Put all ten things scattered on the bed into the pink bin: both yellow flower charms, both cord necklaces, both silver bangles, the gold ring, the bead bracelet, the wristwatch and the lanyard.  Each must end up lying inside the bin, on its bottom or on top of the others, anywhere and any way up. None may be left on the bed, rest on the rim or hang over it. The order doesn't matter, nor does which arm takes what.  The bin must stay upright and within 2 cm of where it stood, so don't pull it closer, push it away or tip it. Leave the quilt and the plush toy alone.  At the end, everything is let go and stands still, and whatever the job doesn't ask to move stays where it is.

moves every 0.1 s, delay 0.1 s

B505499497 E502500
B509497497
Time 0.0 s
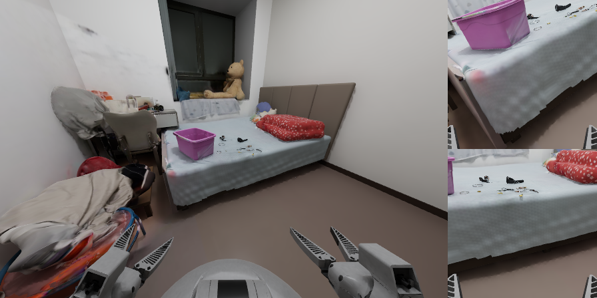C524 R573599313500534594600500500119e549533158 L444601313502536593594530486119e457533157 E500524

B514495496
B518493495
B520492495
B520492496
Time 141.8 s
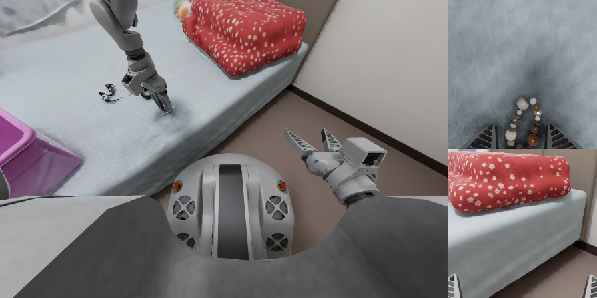C562 R571592316500534594600500500119e548527160 L426621367500600500411500545044e465486311 E500562

L499500501500500500479e504503500
L500500501501500500491
L500500501501500500492
L500500500500500500492
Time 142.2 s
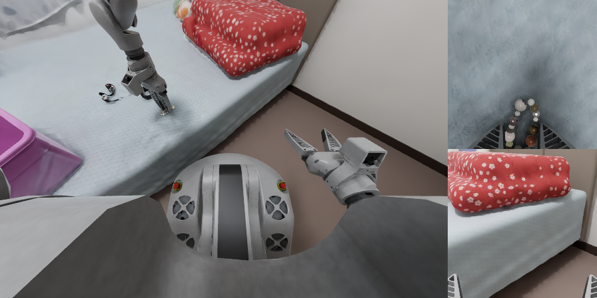C562 R571592316500534594600500500119e548527160 L426621367500600500411500545031e466487311 E500562

hold
hold
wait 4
L500494500
L500488500
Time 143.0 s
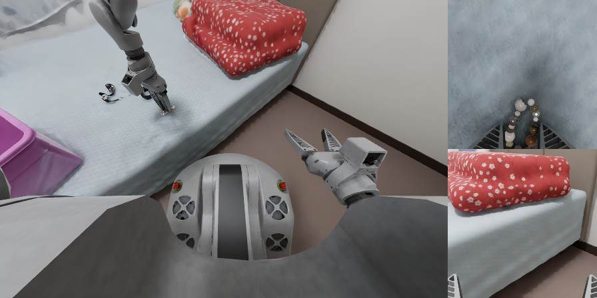C562 R571592316500534594600500500119e548527160 L426620367500600500411500545031e466486311 E500562

L498475500
L496466499501499501490
L487468492502495501490
L478474485503493502490
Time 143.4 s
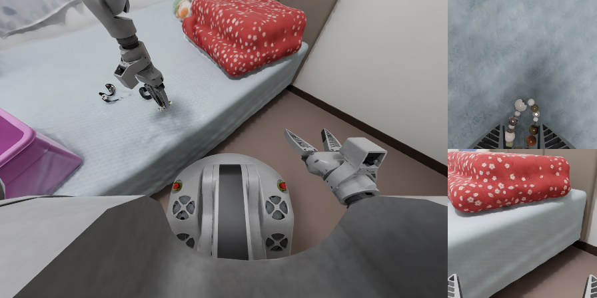C562 R571592316500534594600500500119e548527160 L426611366500600500410500544031e466482308 E500562

L475478482504491502490
L476479483504491502490
L475479483504491502490
L476479483504491501490
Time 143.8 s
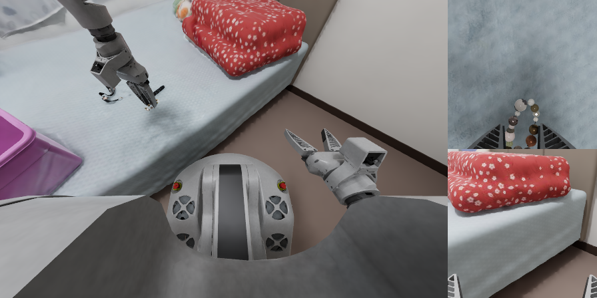C562 R571592316500534594600500500119e548527160 L416603358496600504405495532031e465472302 E500562

L476479483505491501490e488475481
L476479484505491502490e488476480
L476478483504491501490
L476479482503491501490
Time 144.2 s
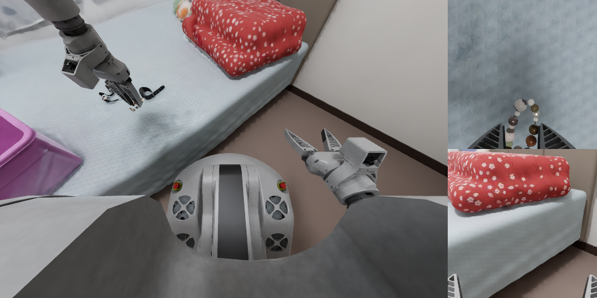C562 R571592316500534594600500500119e548527160 L406595351493599509402492520031e462464296 E500562

L476480482503491502490
L476480482504491502490
L475480481504491501490e488483480
L475480482503491501490e487484481
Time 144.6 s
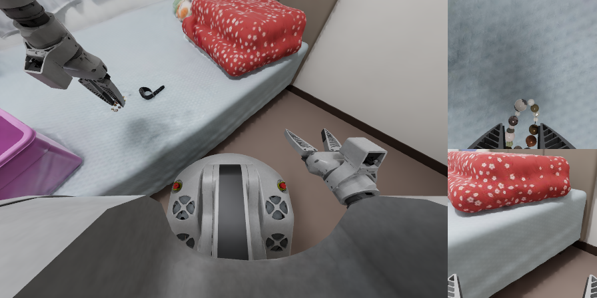C562 R571592316500534594600500500119e548527160 L396588343490599512401489506031e459458289 E500562

L475481481503491501490
L475481481503491502490
L475482480503491502490
L475482481503491501490
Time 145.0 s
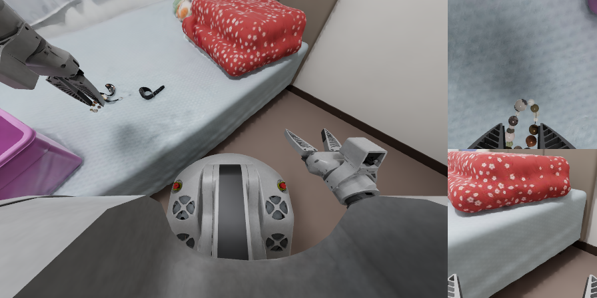C562 R571592316500534594600500500119e548527160 L386580335486598514401487493031e455453283 E500562

L475482481502490501490
L475483481502490501490
L475483482503491501490
L474483482503491501490
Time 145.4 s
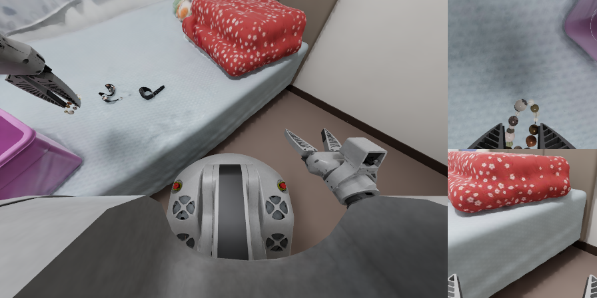C562 R571592316500534594600500500119e548527160 L375574327483597515403486479031e453450279 E500562

L474485480502490501490
L473486480502490500490
L473488481502490500490
L473490480502491500490
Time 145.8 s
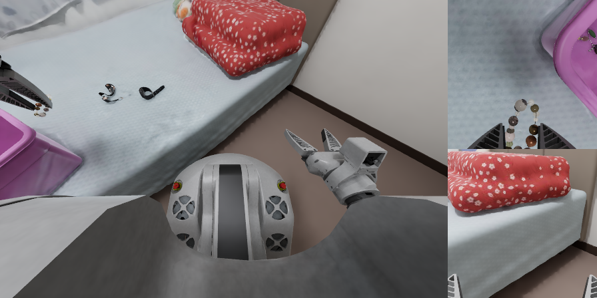C562 R571592316500534594600500500119e548527160 L364568319480597516407486465031e449449276 E500562

L473492480503491500490
L473493479503490499490
L472496479502490499490e486505507
L472498480502490499490e485507511
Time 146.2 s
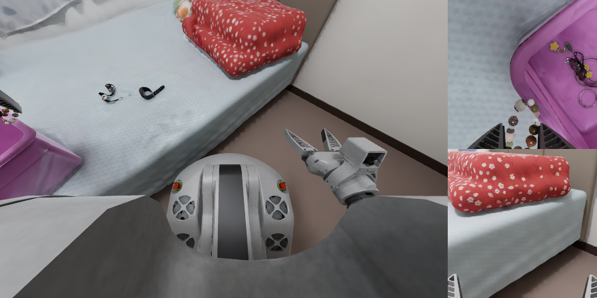C562 R571592316500534594600500500119e548527160 L353564310478596516413488451031e443448275 E500562

L471503482501490499490
L471507483501490499490
L473514483501490498490
L472518483501490498490
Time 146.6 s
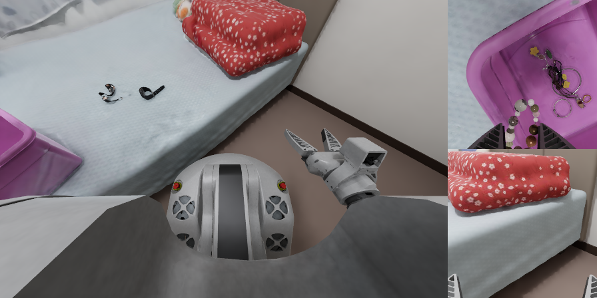C562 R571592316500534594600500500119e548527160 L341565303477596515421491439031e435451278 E500562

L474524486501490498490e474518516
L476527488500490498490e474522519
L478530491499491498490
L480532491499491498490
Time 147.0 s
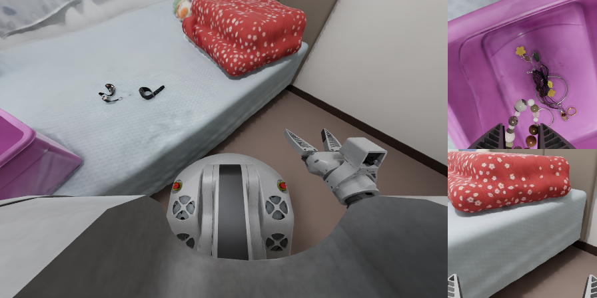C562 R571592316500534594600500500119e548527160 L331574298478596514431494428031e425458284 E500562

L482535491499491497490
L483535492499492497490
L485536492499492497490
L487537493500492498490e480532516
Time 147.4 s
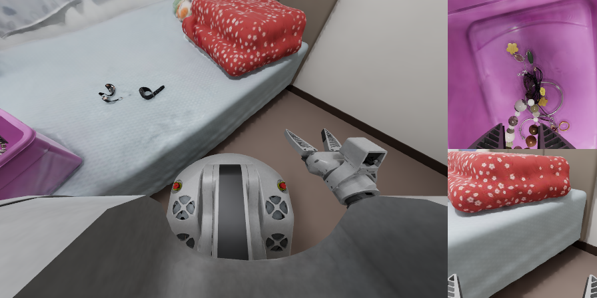C562 R571592316500534594600500500119e548527160 L324587296479597511440496420031e414468288 E500562

L489537495500493498490e482534516
L488535494499494498490
L493523496499496498490
L496520495499497499490
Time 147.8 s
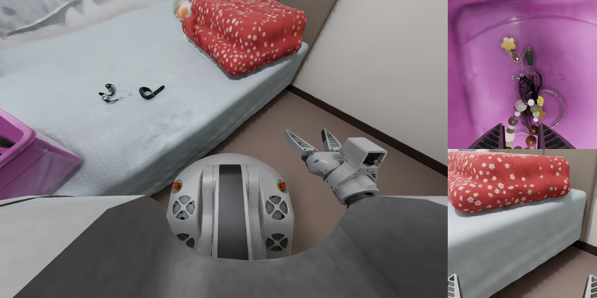C562 R571592316500534594600500500119e548527160 L319600296481598510447499415031e407479293 E500562

L496519497500497499490
L495518497500497500490
L496515498500497500490
L497511499
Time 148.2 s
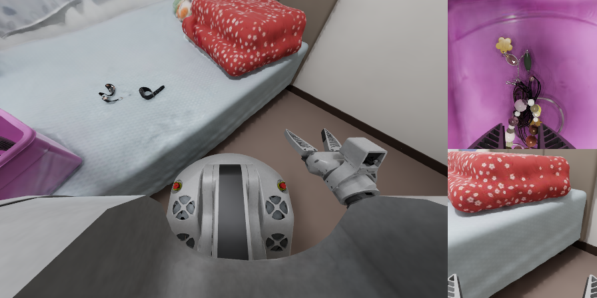C562 R571592316500534594600500500119e548527160 L318606295482598509451499413031e404483293 E500562

L497509498
L498508499500499500490
L498507500e498509504
L498507500500499500490e498509504
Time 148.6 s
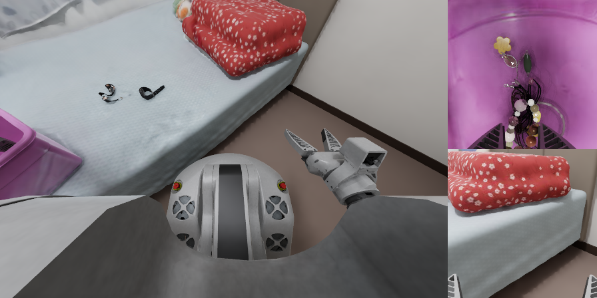C562 R571592316500534594600500500119e548527160 L317610294482598509453500412031e403486294 E500562

L497506499
L497505499500499500490
L498504500
L500503499500499500522
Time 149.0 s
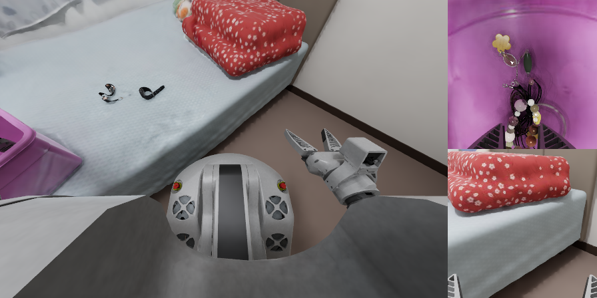C562 R571592316500534594600500500119e548527160 L317612294482598509454500411031e402488295 E500562

L501503499500500500522
L500503499500500500515
hold
hold
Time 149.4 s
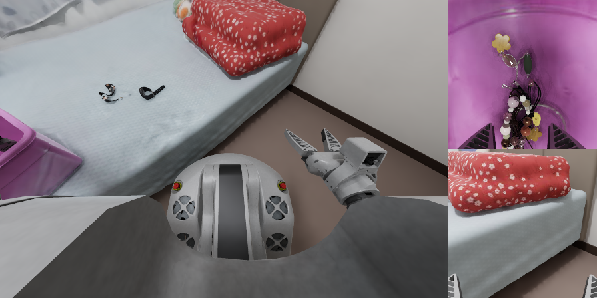C562 R571592316500534594600500500119e548527160 L317612294482598509454500411050e402488295 E500562

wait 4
L499485502501500502500
L497469505502499503500
L496454509503499505500
L497447512504498505500
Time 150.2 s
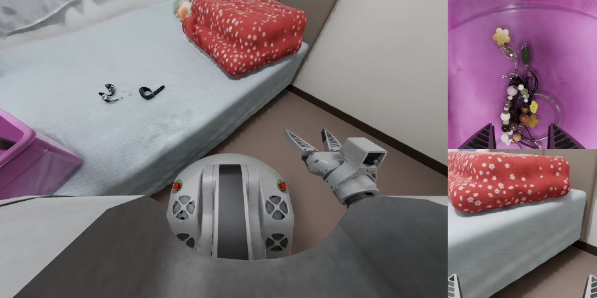C562 R571592316500534594600500500119e548527160 L315605295479597510455500411050e405484294 E500562

L498444514505498505500e525478505
L499443514504498505500e526482506
L501447518503499506500
L501448522503499506500
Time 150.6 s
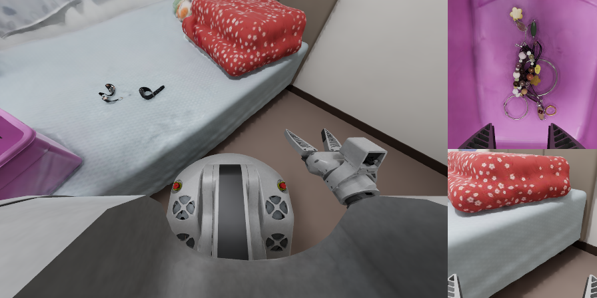C562 R571592316500534594600500500119e548527160 L314584299471595515457501410050e414476296 E500562

L503455527503499506500
L505463532502499506500e526498513
L507476533501499505500e524506518
L509487531499500504500
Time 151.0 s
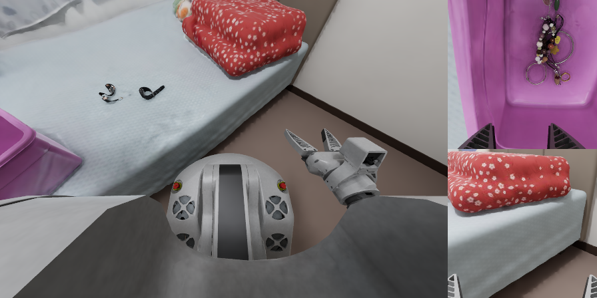C562 R571592316500534594600500500119e548527160 L315567311463591518459501409050e423472298 E500562

L509493531499500503500
L509497533499501503500
L509501533
L509504533499500502500
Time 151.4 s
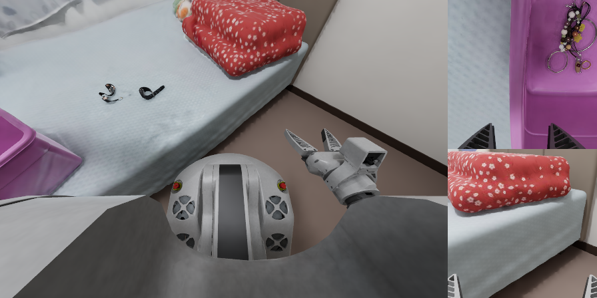C562 R571592316500534594600500500119e548527160 L318565324459589517459499409050e430476304 E500562

L509508532e513523518
L510510531499500502500e511525517
L509513529
L509514529
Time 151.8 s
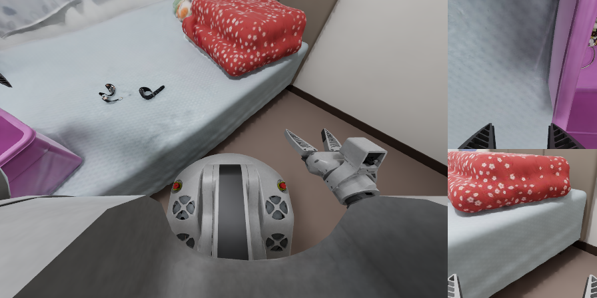C562 R571592316500534594600500500119e548527160 L321568338456588517459498409050e434484310 E500562

L509515530
L509516530
L508517529500500501500
L508518527
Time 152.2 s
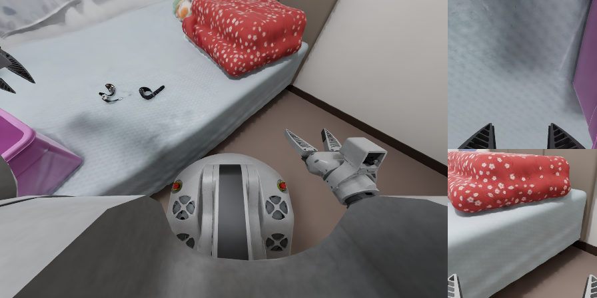C562 R571592316500534594600500500119e548527160 L324573350456588517460497409050e435491314 E500562

L508517528
L508516529
L508518528500501499500
L508519527e493521505
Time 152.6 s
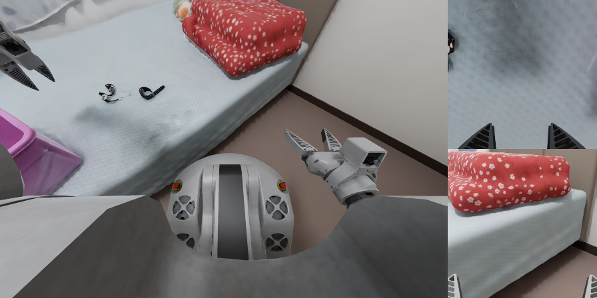C562 R571592316500534594600500500119e548527160 L327580362455587518459497409050e435497316 E500562

L508519526e493521504
L508520525
L508520527
L506518527500500499500
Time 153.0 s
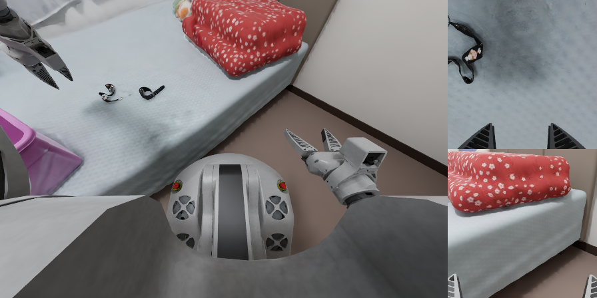C562 R571592316500534594600500500119e548527160 L330587374456588518459498409050e432504318 E500562

L506518526
L504517524
L502512515
L501509512501500500500
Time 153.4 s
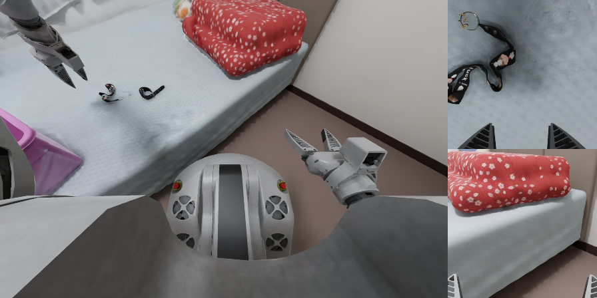C562 R571592316500534594600500500119e548527160 L333594384457588518459498409050e427511317 E500562

L503509513
L503509512
L501508509
L501506507
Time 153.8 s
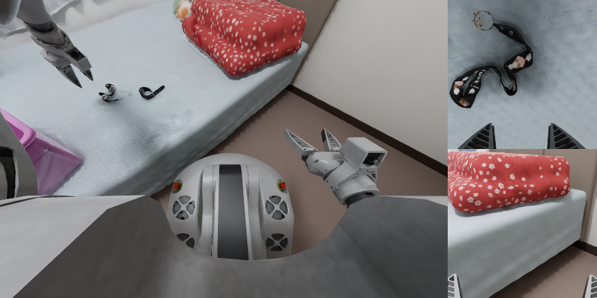C562 R571592316500534594600500500119e548527160 L334597389457588519459499409050e425515317 E500562

L501505506
L501504505501500501500
L500503504e503504501
L502503504
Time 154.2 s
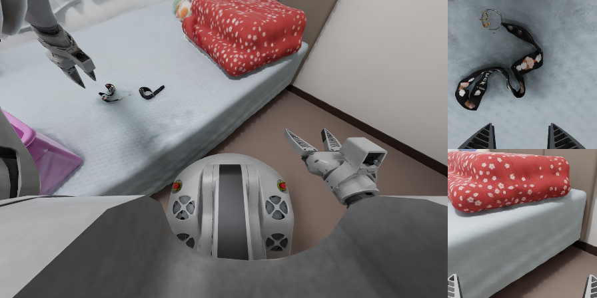C562 R571592316500534594600500500119e548527160 L334599392456588519459500409050e423517317 E500562

L503504504
L502504504
L501503503
hold
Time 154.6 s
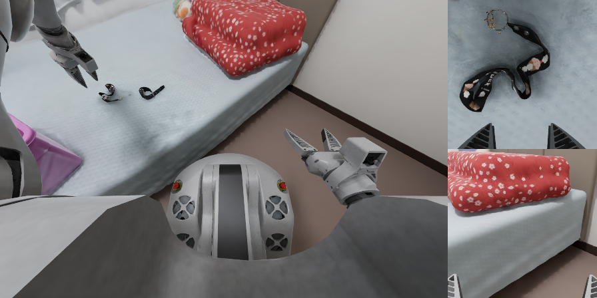C562 R571592316500534594600500500119e548527160 L335600393456588519459499409050e423519316 E500562

hold
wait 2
L501506498
L502511497
L502516497
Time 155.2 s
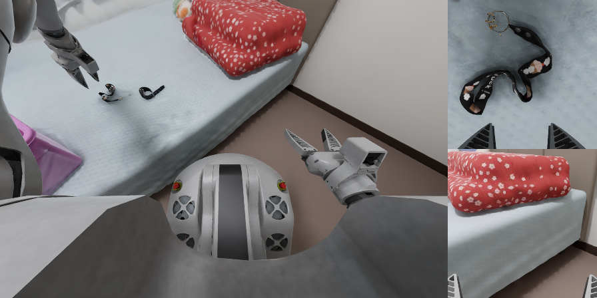C562 R571592316500534594600500500119e548527160 L336602393456588520459500409050e423520317 E500562

L501520498
L500521498
L500520498
L501517499
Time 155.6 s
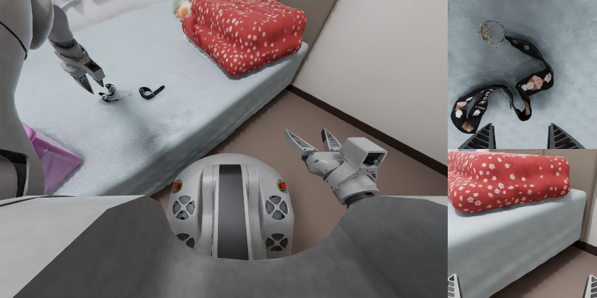C562 R571592316500534594600500500119e548527160 L336609393456588519459500409050e425523317 E500562

L501512500
L501509500500500500494
L500508501501500500494
L500508501
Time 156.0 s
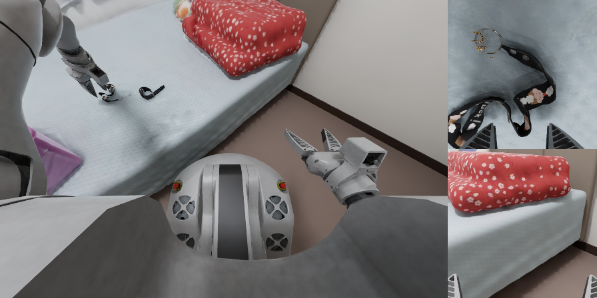C562 R571592316500534594600500500119e548527160 L336614392456588519459500409046e426526317 E500562

L501506500
L501506500
L501506501
L501505501500500500489
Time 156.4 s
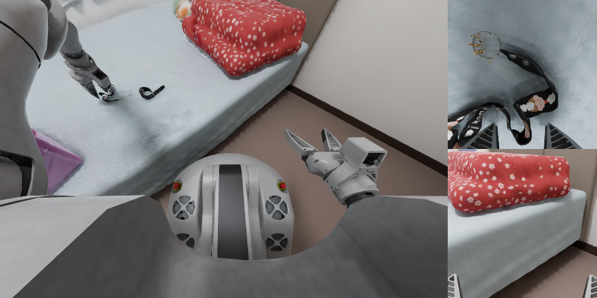C562 R571592316500534594600500500119e548527160 L336616392456588520459500409044e426527317 E500562

L501504500500500500489
L500502500500500500470
L500501500500500500475
L501501501500500500486
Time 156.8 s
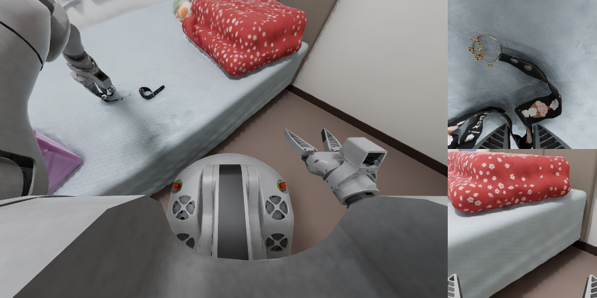C562 R571592316500534594600500500119e548527160 L336617392456587520459500409021e426528317 E500562

L501501500500500499489
L501501500500500499489
L501501499499500500489
hold
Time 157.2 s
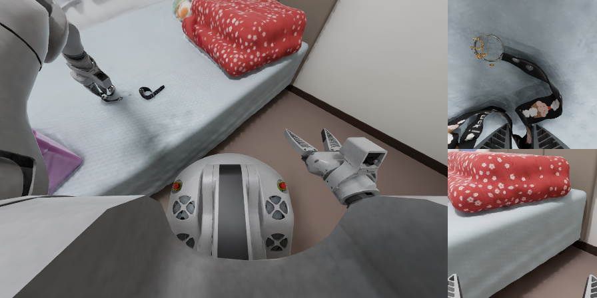C562 R571592316500534594600500500119e548527160 L336617393456588520459500409019e425528317 E500562

hold
hold
hold
L501495500
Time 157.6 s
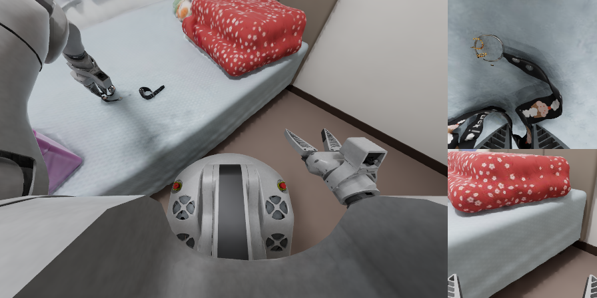C562 R571592316500534594600500500119e548527160 L336617393456587519459499409019e425528317 E500562

L501489500
L499474498
L497462497
L492456485502499501490
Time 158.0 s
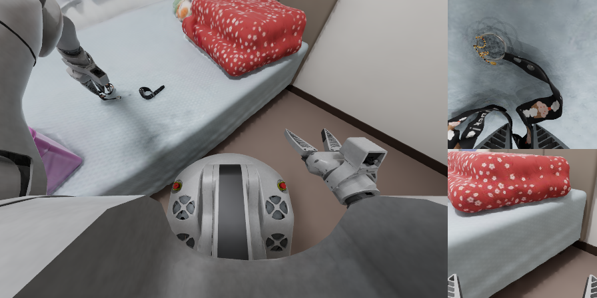C562 R571592316500534594600500500119e548527160 L336612391456588518460499409018e426524318 E500562

L488455472503499501490
L488455465503498501490
L489456465503498501490
L488457464503498502490
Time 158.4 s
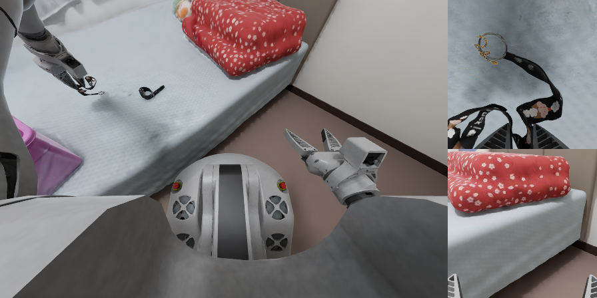C562 R571592316500534594600500500119e548527160 L331596379455587520461501408018e433511319 E500562

L488457464504498502490
L487459463503499501490
L485460462503499501490e502483496
L486467467503498501490e499487497
